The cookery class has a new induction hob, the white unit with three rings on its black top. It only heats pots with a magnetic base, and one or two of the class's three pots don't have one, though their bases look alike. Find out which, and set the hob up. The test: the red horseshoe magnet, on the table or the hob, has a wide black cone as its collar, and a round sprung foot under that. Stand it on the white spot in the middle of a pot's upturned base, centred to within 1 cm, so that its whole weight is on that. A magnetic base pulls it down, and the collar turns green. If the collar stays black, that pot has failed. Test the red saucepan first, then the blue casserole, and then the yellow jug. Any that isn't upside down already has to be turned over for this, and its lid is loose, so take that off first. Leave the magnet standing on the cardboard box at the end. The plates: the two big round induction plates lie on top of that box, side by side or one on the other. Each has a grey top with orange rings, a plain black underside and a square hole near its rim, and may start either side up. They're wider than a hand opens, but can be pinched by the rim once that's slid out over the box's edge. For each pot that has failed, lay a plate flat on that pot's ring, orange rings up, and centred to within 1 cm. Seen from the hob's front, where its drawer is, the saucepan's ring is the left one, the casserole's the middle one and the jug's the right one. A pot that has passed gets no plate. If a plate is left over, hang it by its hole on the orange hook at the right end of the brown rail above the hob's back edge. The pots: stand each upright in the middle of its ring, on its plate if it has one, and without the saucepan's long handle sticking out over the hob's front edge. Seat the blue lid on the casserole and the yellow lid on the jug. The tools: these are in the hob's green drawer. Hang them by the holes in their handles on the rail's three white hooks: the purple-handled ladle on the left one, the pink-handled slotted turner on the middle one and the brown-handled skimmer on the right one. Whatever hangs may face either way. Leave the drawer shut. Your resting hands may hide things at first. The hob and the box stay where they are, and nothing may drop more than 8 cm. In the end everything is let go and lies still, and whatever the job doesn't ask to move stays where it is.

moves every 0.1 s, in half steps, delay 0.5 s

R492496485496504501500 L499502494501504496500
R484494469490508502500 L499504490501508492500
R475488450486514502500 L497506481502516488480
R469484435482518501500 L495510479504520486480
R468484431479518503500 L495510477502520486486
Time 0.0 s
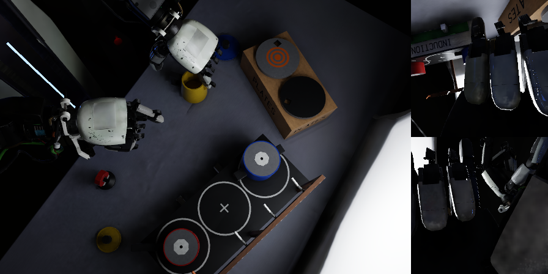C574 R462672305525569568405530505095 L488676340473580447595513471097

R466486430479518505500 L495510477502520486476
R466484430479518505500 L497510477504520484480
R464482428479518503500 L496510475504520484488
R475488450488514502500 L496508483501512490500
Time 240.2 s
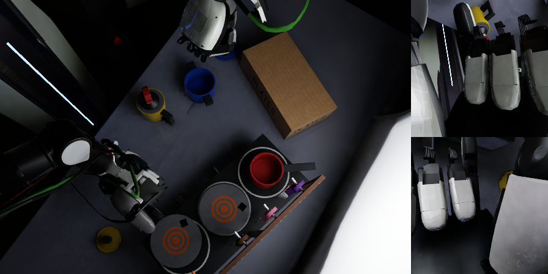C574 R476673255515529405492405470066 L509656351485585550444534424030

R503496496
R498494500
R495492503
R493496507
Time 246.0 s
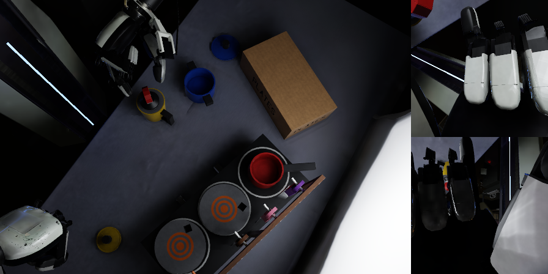C574 R427656237447585499445465424090 L467667328515593467409500459055

hold
hold
hold
L503510494
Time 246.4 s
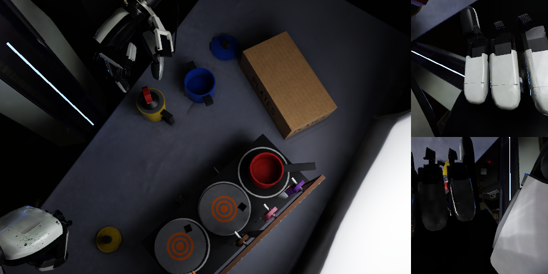C574 R427656237447585499445465424090 L465668330513594467407500462055

L506520489
L507532479
L508538473
L505532477
L505524482
L501512490500500502460
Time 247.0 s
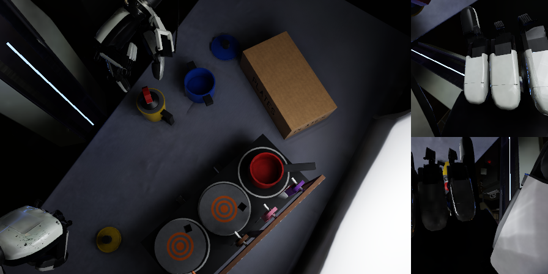C574 R427656237447585499445465424090 L466669330514594468407500462055

L499504494500500502460
L499500496498500500460
L499498496498502500472
L498500498500500502487
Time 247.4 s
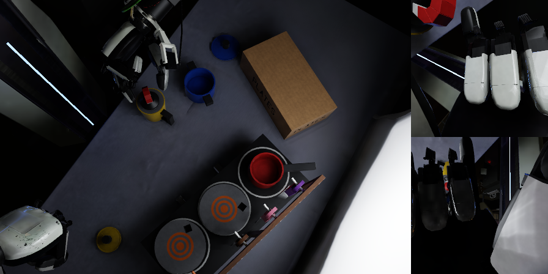C574 R427656237447585499445465424090 L468675327514594468407501462055

L498500498500500500492
L498500498500500500492
L498500498500500500492
L498488498
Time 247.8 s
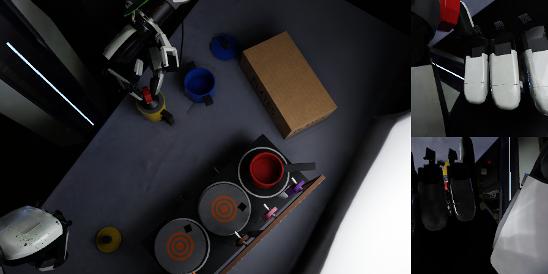C574 R427656237447585499445465424090 L468676326513594468407500462014

L498476498
L500460498
L499452496
L499466496
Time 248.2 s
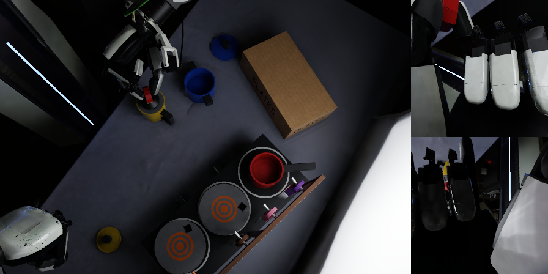C574 R427656237447585499445465424090 L468676326513594468407500462012

L497484495
L496494497
L496496497
L498496498
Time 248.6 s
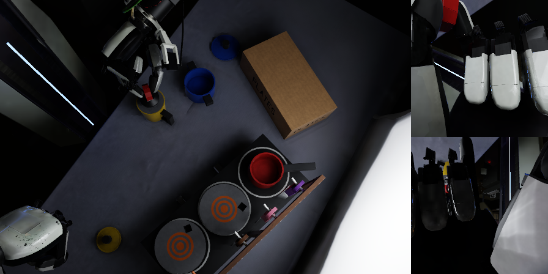C574 R427656237447585499445465424090 L468672326513594470408500462012

L498498498
hold
L498498498
L496498497
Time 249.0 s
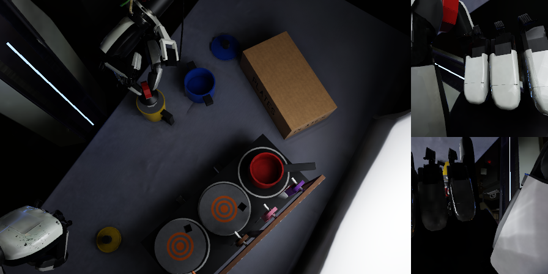C574 R427656237447585499445465424090 L468669326513594469407501462012

L496498497
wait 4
L514498500498496502492
L530496504498492500492
L555498510502484500492
L575498513502480500492
L575498513500480500492
L575498515500480498492
L575498515500480500492
L581498516500478500492
L555500510500486498492
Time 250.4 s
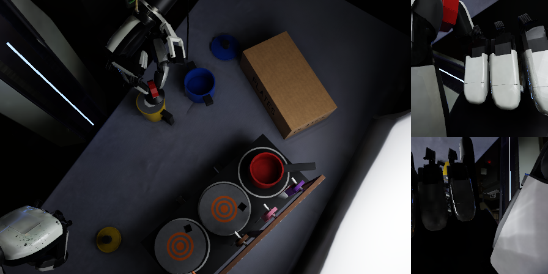C574 R427656237447585499445465424090 L472668326514594468409499458012

L553498510500486498492
L563496511500484500492
L579498514500480500492
L557500510500486500492
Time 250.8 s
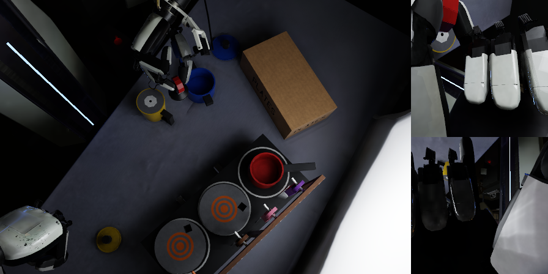C574 R427656237447585499445465424090 L486668329518594470415499447012

L553500510500486500492
L559498511500482502492
L575498513500478500492
L555498510500486498492
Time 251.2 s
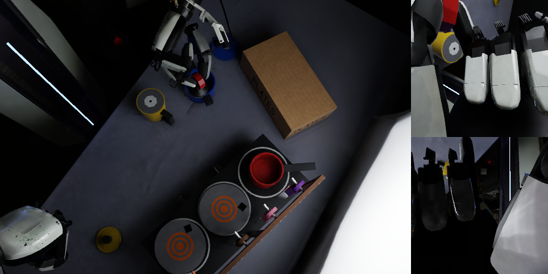C574 R427656237447585499445465424090 L500667331522594473423500436012

L555498510500486498492
L563498511500484502492
L577498513500480500492
L557498510500486498492
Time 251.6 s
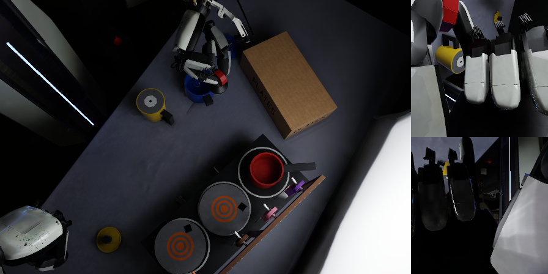C574 R427656237447585499445465424090 L509667333524594475429499430012

L553498508500486498492
L563498509500482500492
L577496511500480500492
L555494508498486498492
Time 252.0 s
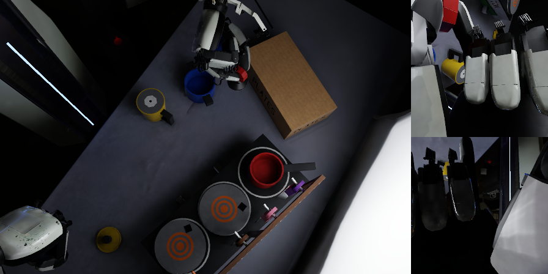C574 R427656237447585499445465424090 L520667335526594478437499422012

L557496508499486496492
L559502509500484500492
L563504509500484500492
L546498507498488498492
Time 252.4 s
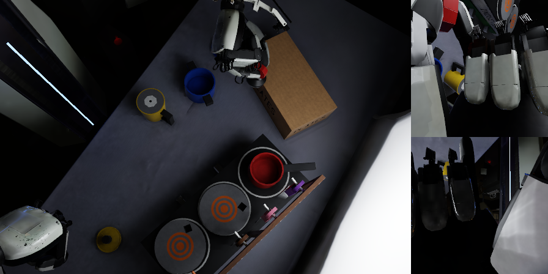C574 R427656237447585499445465424090 L531667337528594482446500416012

L534506505498492498492
L526516504500492500492
L524520504500492500492
L518516503
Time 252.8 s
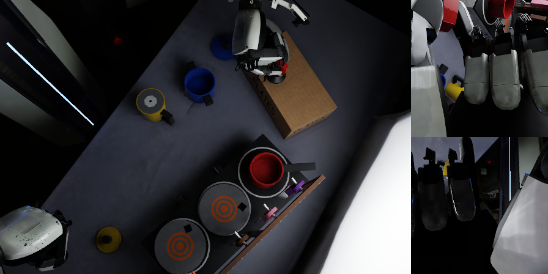C574 R427656237447585499445465424090 L545667339530594486457500410012

L512514504
L506514501
L502514500
L500514500
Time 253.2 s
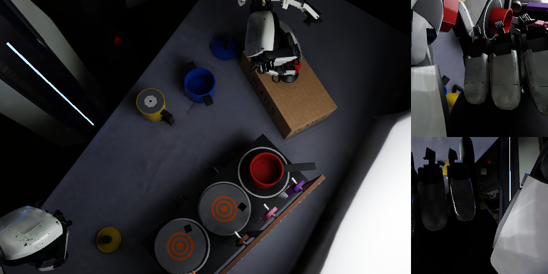C574 R427656237447585499445465424090 L550668340532594486462500408012

L502512500
L502510500
L502510500
L502506502500500500531
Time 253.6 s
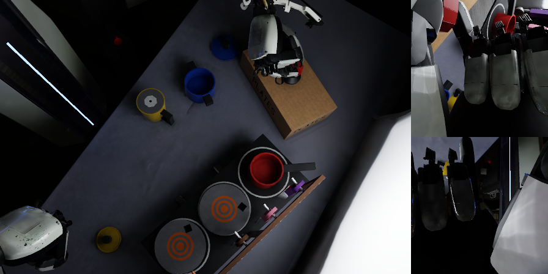C574 R427656237447585499445465424090 L553671341532594487464500407012

L502504502500500500531
L502502502500500500522
L502502500500498500514
L502502500500498500509
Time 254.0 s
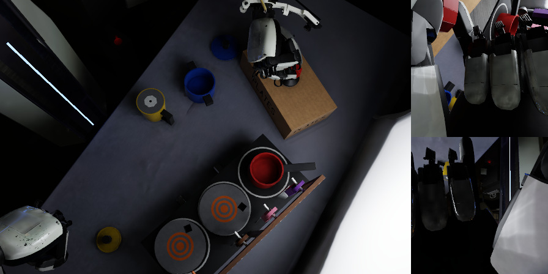C574 R427656237447585499445465424090 L552673340532594487463500407012

L502502500500500500507
L500502500500500500506
L500502500500500502505
hold
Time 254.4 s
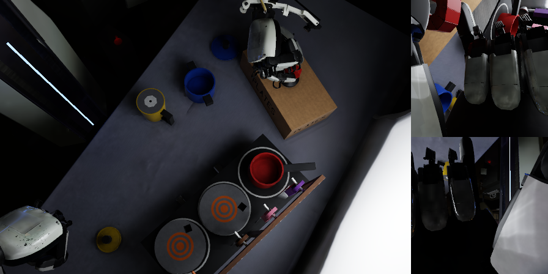C574 R427656237447585499445465424090 L553674341532594487463499407030

hold
hold
hold
hold
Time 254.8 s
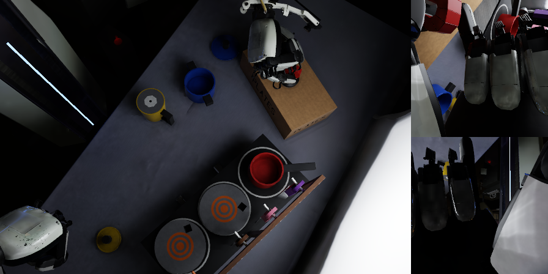C574 R427656237447585499445465424090 L553674341532594487464499407034

L496496501
L493490503
L485476506
L478462511
L464460511502508498500
L454462511502516498500
L444478508502528500522
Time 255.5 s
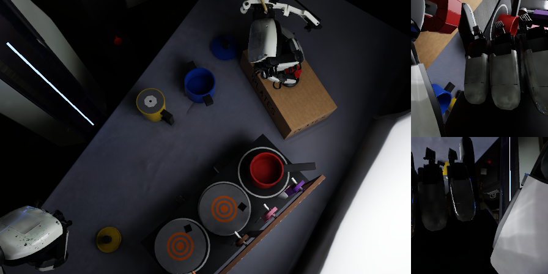C574 R427656237447585499445465424090 L553674340532594487464499407034

L438492507504534503522
L434500506504538503535
L435502504504540503529
L435504504504540503539
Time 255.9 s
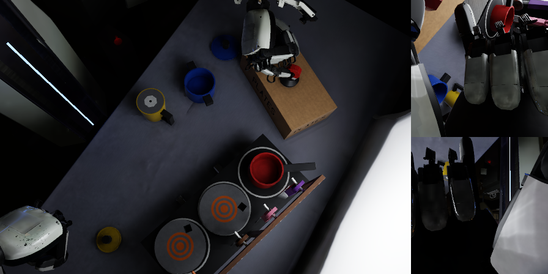C574 R427656237447585499445465424090 L548668342531594486461499408034

L439502503502540500531
L439514505504540503522
L437526503504540503513
L439540501502540502508
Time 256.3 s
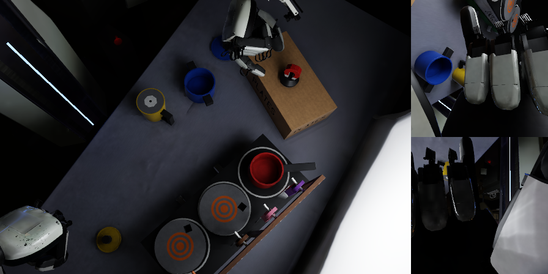C574 R427656237447585499445465424090 L537666343527594481443500418053

L441548501502538502506
L458538500502526502500
L460538498502524502500
L454542499500530502500
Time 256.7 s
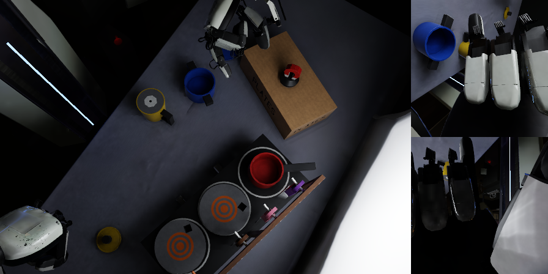C574 R427656237447585499445465424090 L524667344520595477423501436085

L462538500502526502500
L462536498502522502500
L468530497500520500500
L472528500500518500500
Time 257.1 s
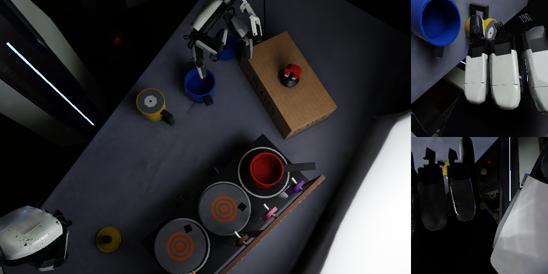C574 R427656237447585499445465424090 L512676344513596475409501459090

L476524500500516500500
L482516499500512500500
L486512498500508500500
L488510496500508500500
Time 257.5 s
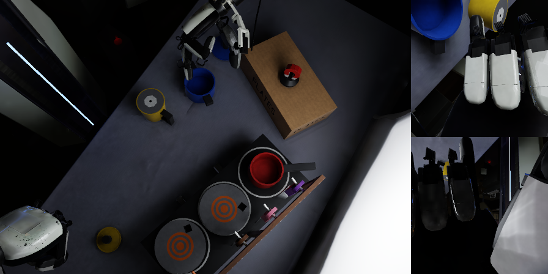C574 R427656237447585499445465424090 L505683345507596474403500475091

L490510499500508500500
L492508499500506500500
L492508499500506500500
L490508499500506500500
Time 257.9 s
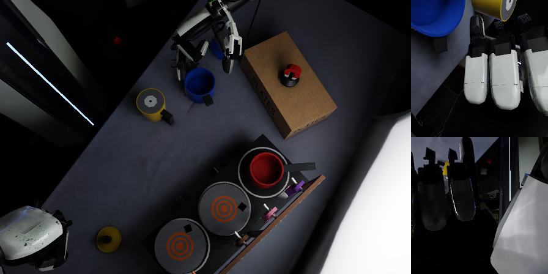C574 R427656237447585499445465424090 L500687345505596474401500484091

L490508499500506500500
L494504499
hold
hold
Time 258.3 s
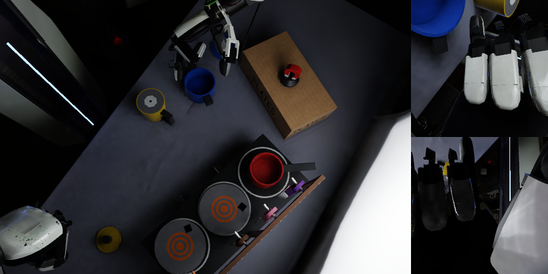C574 R427656237447585499445465424090 L499689345503597474401500488091

hold
L501510492
L502522486
L501534480
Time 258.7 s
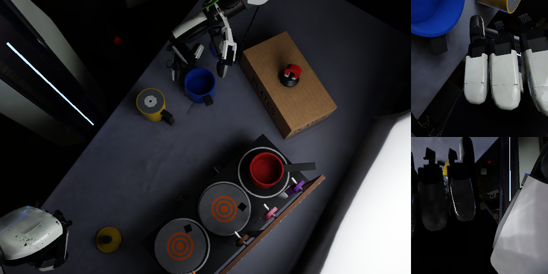C574 R427656237447585499445465424090 L497690345502597475400500491091

L501542478
L501536480
L500526486
L501514492500500500460
L502506498500500500460
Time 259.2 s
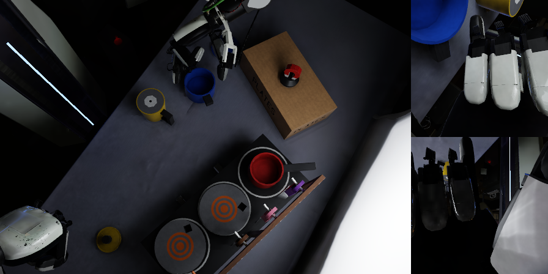C574 R427656237447585499445465424090 L497693343502596474400500492091

L500500500500500500460
L500500500500500500460
L500500500500500500460
L500500500500500500460
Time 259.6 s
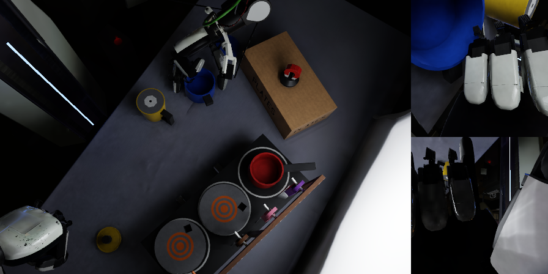C574 R427656237447585499445465424090 L497699340502596474400500492087

L500470500
L500440500
L502448500
L502474500
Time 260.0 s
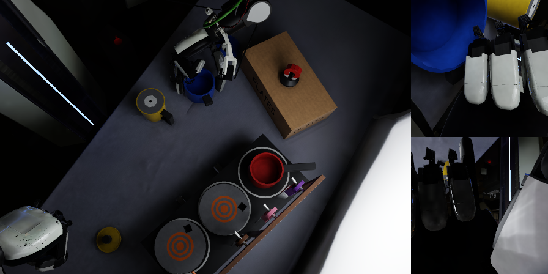C574 R427656237447585499445465424090 L498699340502596474400500492078

L498496500
L496498499
hold
hold
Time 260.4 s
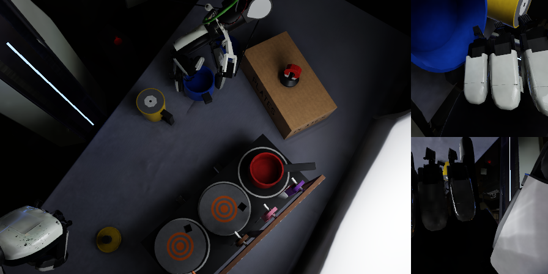C574 R427656237447585499445465424090 L498694340502597474400500492078

L504494486498494500490
L508488473497490495490
L519476452491480491490
L527468439490474488490
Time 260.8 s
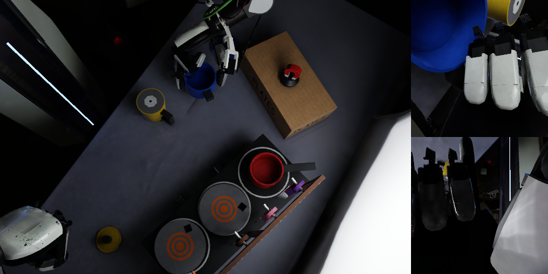C574 R427656237447585499445465424090 L498692340503597474400501492078

L524472449491478491490
L524462447491474491490
L529452440490468488490
L533442428485462490490
L531444430487460492490
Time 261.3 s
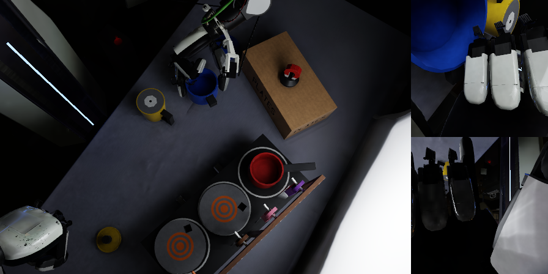C574 R427656237447585499445465424090 L500690334509596472402505483078

L521458428488464496490
L515468427488468500490
L509480437490474501490
L502486434492476503490
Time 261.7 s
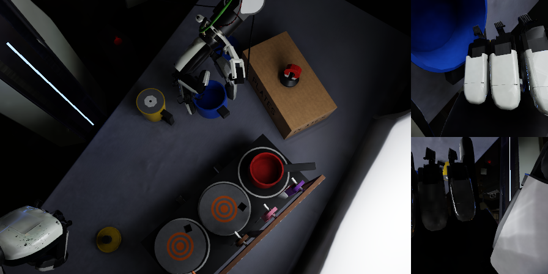C574 R427656237447585499445465424090 L506683322522593470407510463078

L499488427493476507490
L497486425491476507490
L493484424493474507490
L487482425494472511490
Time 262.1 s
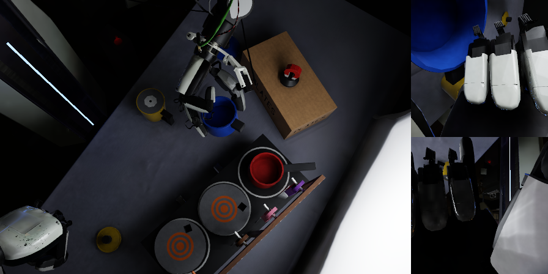C574 R427656237447585499445465424090 L511675309531590470419508442078

L486482433495476509490
L477480436496476512490
L473478435500472514490
L476478446500478512490
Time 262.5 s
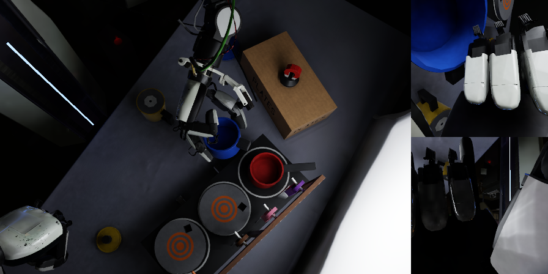C574 R427656237447585499445465424090 L512673296533590471431503428078

L480482442502478510490
L491486438504470513490
L513490437507466507490
L524500445507470505490
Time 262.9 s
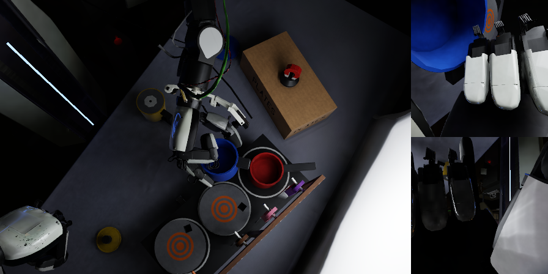C574 R427656237447585499445465424090 L511670285532591474444497418078

L527508457508476503490
L525512467506480503490
L520512475504484503490
L517510480504488499490
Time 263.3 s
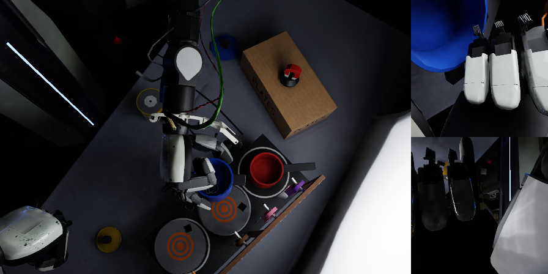C574 R427656237447585499445465424090 L508666273527595483463494407078

L513506484504492499490
L508504487502494500490
L505506493
L505508495
